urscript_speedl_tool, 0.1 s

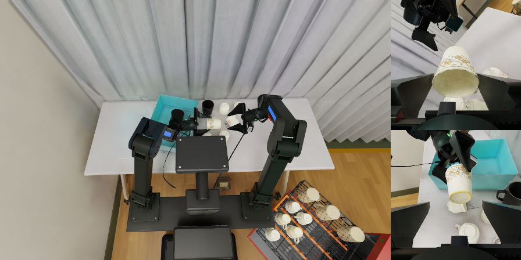R 170 763 451, -83 55 3, 11 12 99, 83. L 74 804 461, 96 20 20, -3 77 -63, 64. Camera 993, 0 88 47, 100 0 0

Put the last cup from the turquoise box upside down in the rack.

speedl(in_tool([-0.003, -0.002, 0.006, 0.00, 0.00, 0.00]), a=5) # right
rq_move(3) # right
speedl(in_tool([0.001, 0.002, 0.004, -0.03, 0.04, 0.01]), a=5) # left
rq_move(188) # left
